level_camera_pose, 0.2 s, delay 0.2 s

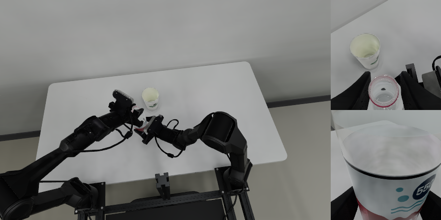R -131 834 360, -82 33 46, 49 1 87, 63. L -128 685 364, 44 63 64, 82 1 -57, 30. Camera 940, -2 89 46, 100 2 0
R467709340418533546549501587063 L468671341544563564582501443030

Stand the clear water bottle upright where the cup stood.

R467709340418533546549500587057 L468671341544563564583500444023
